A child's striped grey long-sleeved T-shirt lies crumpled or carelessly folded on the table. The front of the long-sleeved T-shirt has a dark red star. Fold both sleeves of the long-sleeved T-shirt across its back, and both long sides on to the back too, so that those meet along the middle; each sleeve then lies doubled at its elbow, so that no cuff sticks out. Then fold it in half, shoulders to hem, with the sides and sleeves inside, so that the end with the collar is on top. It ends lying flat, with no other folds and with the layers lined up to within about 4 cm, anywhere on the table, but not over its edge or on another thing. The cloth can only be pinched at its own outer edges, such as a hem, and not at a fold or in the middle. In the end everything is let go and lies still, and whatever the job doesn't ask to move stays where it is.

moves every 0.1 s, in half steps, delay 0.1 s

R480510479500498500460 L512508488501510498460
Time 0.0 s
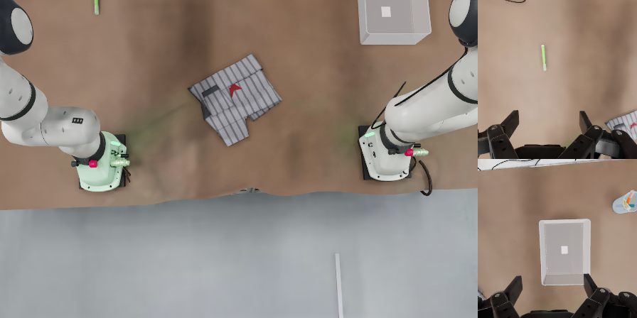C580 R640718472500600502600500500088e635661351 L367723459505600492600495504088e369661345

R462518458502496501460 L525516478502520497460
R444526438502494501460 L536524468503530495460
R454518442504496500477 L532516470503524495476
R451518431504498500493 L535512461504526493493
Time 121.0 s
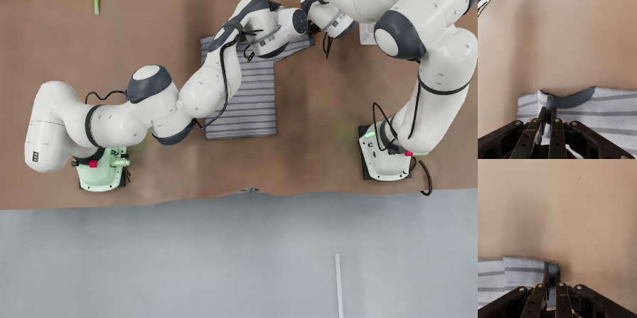C580 R573824435477596516597521515011e599672357 L501810426451580535586551505012e450720324

L502502497
hold
hold
hold
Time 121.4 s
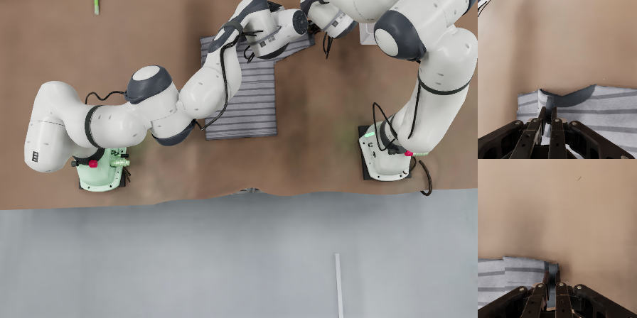C580 R573824435477596516597521515011e599672357 L501810425451580534586551505012e450720324

hold
hold
hold
hold
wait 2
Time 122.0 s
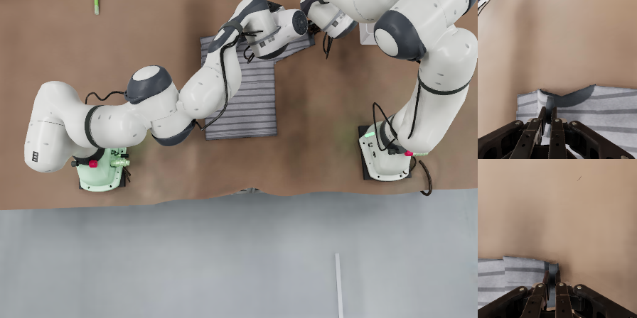C580 R573824435477596516597521515011e599672357 L502810425451580535586550504012e450720324

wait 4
L500500500500500500529
L500500500500500500529
L500500500500500500529
L500500500500500500517
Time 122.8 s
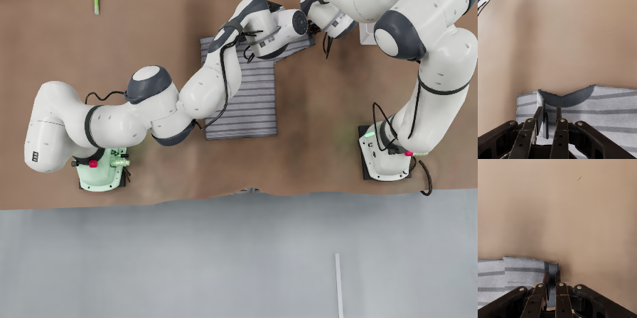C580 R573824435477596516597521515011e599672357 L502810425452580535586550504037e450720324

hold
hold
hold
hold
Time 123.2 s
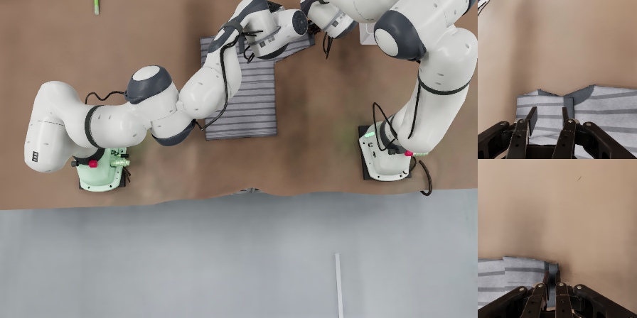C580 R573824435477596516597521515011e599672357 L502810425451580535586550504040e450720324

hold
hold
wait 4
R498494499 L501470498498500487500
R497488498499500497490 L503440495494498475500
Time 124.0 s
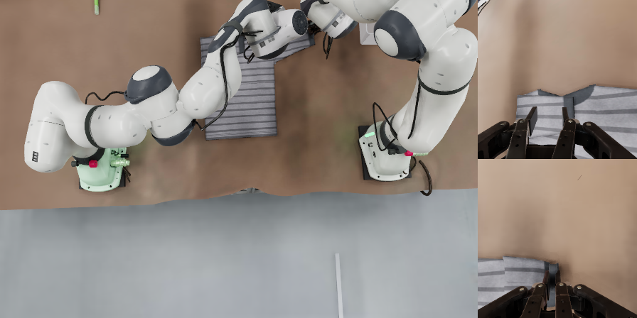C580 R573824434477596516597521515011e599672357 L502810426452581535587549504040e450718323

R497488498 L501442491493498477500
R491472495501502491490 L470444472482494475500
R489460491501504487490 L444456461475490476500
R491460492503504488490 L444474461476492478500
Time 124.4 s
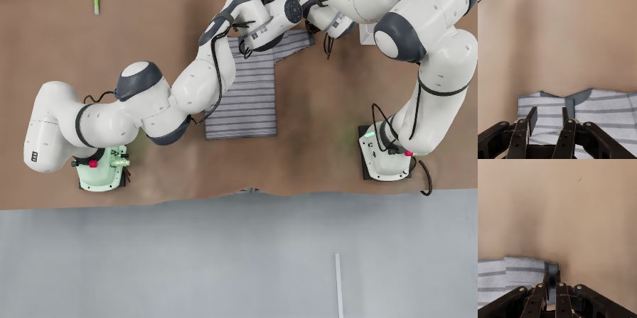C580 R573823435480597516597518514011e599671355 L501802426460586532591541504040e447709322

R488452488504504486490 L432476459473490479500
R492448490505504484490 L427476458470490477500
R495452492504504486490 L434476462473490479500
R490450489503504488490 L429472462472490476500
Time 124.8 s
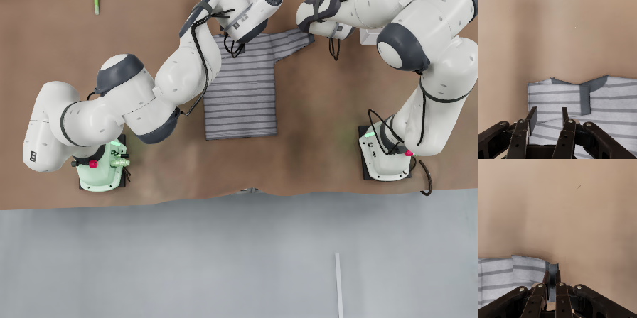C580 R571815434489598518599509511011e599668347 L489799420467593517594533503040e440695321

R486448489503502488490 L429468459472490476500
R488452493502502489490 L437470464475490476500
R481452493502502492490 L435468461481492474500
R475452494 L432468461486494473500
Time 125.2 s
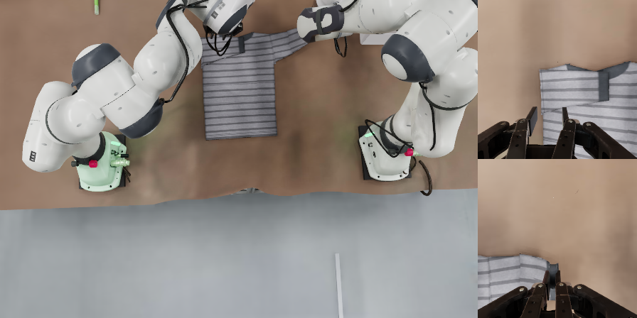C580 R569809432496598518600502510011e600666341 L478797415474597504597526503040e432684321

R474452496502502497490 L435470461489494475500
R469450497 L432470454492496474500
R463448499 L431470456495496474500
R461446502 L431468460499496474500
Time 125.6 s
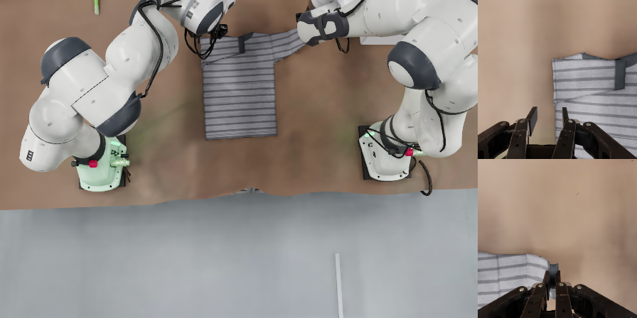C580 R566804430499598519600499508011e603664337 L467795409483598500598517503040e421673318

R457444505 L426468460499496474500
R455440508501500503490 L425466462498496473500
R454440510 L431468463498496473500
R447440510502500501490 L433478464495494469500
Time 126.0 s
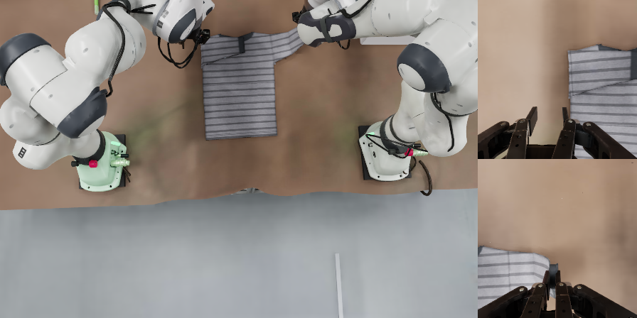C580 R562798428499598518600499507011e606662334 L453792403490599502599510501040e406664316

R442442511503500499490 L434490467495492469500
R441444513 L436494478497492470500e462490439
R437446516505500496490 L436492494503494472500e495504420
R434446516506500494490 L434482516511492474500
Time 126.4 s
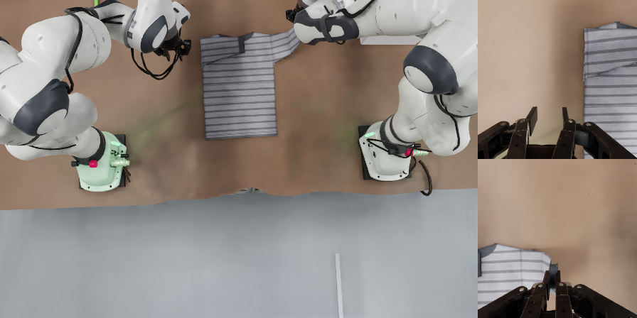C580 R555793426500599516600499506011e607661333 L441797391503600492600497502040e393659314

R436448517507500492490 L434470532518492478500
R430448519508500491490 L432464539521492477500e518518401
R425450520510502487490 L433464537522492476500e521520403
R433458525511500486490 L446460542521492480500
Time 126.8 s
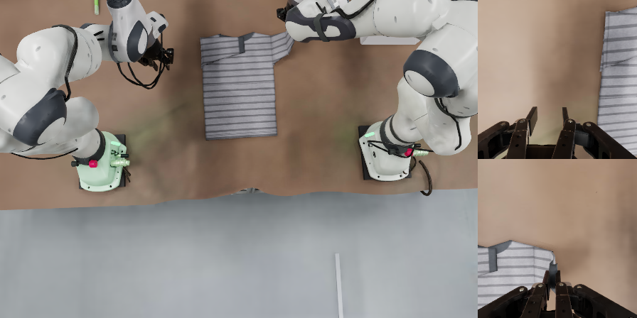C580 R547789424501599515600498506011e606662332 L430801388512599491599488503040e392659309

R423466526512500479490 L464454548523494486500
R412474529513500475490 L487448553522494487500e532524428
R412480529512500477490 L505444557520494486500e537526431
R404490531511500474490 L514444558519494488500
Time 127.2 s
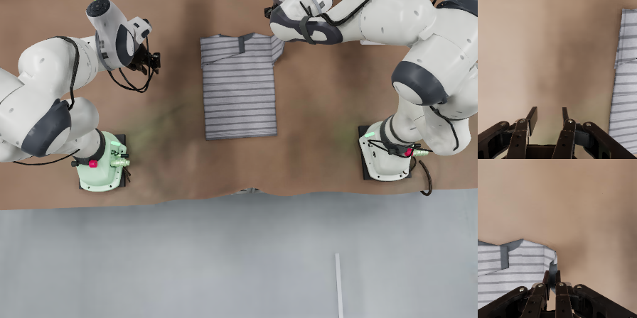C580 R536784422509598516599490506011e598665329 L421803385517598493598483504040e394660303

R398500529509500473490 L516444559517494491500
R396506528508500475490 L518444560516494493500e555536440
R393520526507500476490 L520446559516494493500e561540438
R389532524507500476490 L519446561516494493500
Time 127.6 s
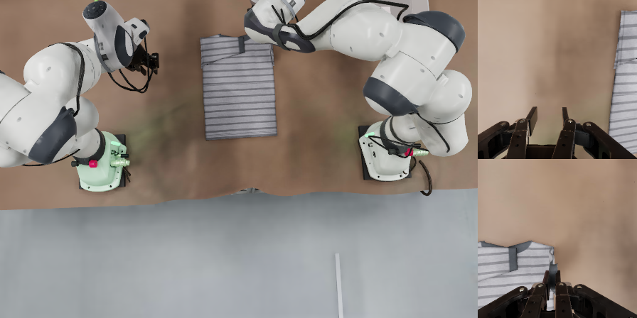C580 R525783422520596519597478506011e585673327 L420803386519598494598482505040e398662299

R393538522505500477490 L517448557515496495500
R394550520505500477490 L515458544512498496500e554540449
R393560519503500476490 L511476525508500498500e550538460
R398564518504500479490 L502490513
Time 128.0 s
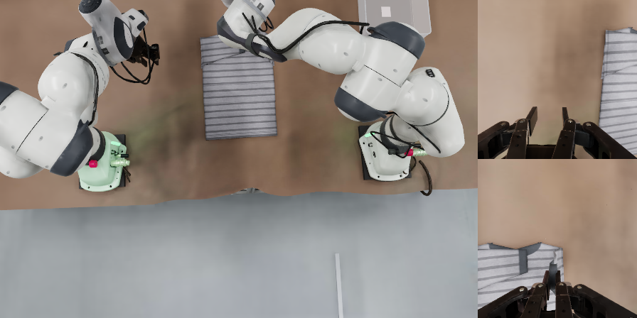C580 R514786423530593520595469505011e574683328 L423797392521598499598479505040e403666293

R404578516501500479490 L495498504
R412586514501500479490 Le525520485
R422590513500500481490 L502504497e524518491
R439576512500500488490 L501504498
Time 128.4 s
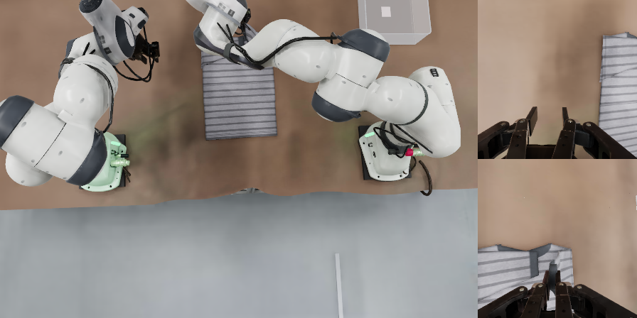C580 R502793423541588522590457504011e564699333 L423796393521598501598479504040e409670289

R452574510498500492490
R461568507497500493490
R468566502496500495490 L504500500e521518489
R471564501 L504500500e524522487
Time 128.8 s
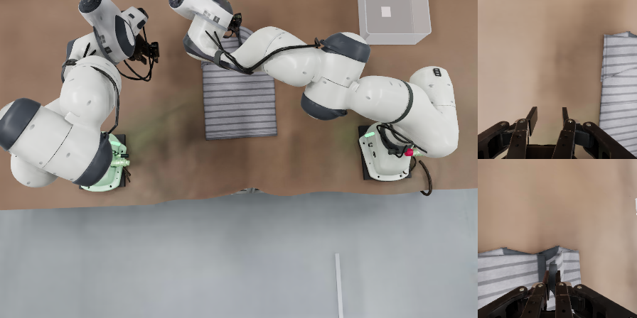C580 R498800424546586523588452503011e559710337 L423796393521598501598479505040e411672288

R474560501
R478558498494500499490 L496498502
R480554498494500499490
R480554498494500499490 Le516518489
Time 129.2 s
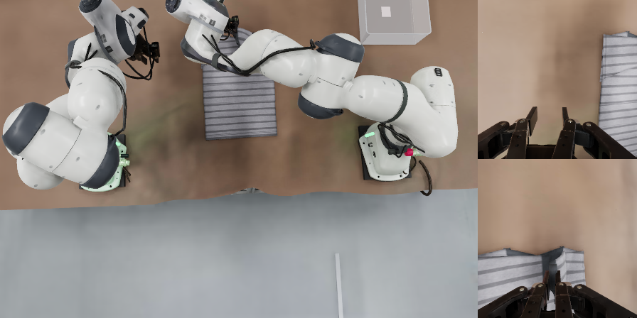C580 R497803425547585524587451503011e558714339 L422796393520598501598480504040e414674287

R480556498 Le517516491
R482554499
R485548498
R488542497494502499490
